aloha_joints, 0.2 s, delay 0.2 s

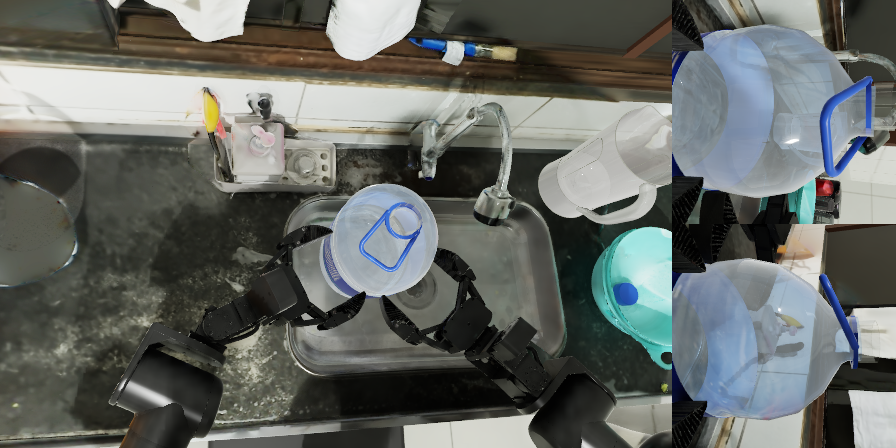R joints 8 -44 34 -114 -26 -5 1, 412 -48 139, 72 68 -15, 68 -73 1, 104. L joints 0 32 -21 -107 19 10 -38, 428 30 130, 42 -87 -25, -90 -44 0, 103. Camera 297 203 865, 25 -20 -95, -5 -98 19
[0.008, 0.565, -0.372, -1.863, 0.324, 0.172, -0.667, 0.98, 0.140, -0.761, 0.597, -1.981, -0.451, -0.094, 0.020, 0.99]

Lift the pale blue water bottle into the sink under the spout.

[-0.072, 0.473, -0.456, -1.714, 0.268, 0.076, -0.716, 0.93, 0.195, -0.729, 0.553, -1.886, -0.429, -0.194, 0.063, 0.93]
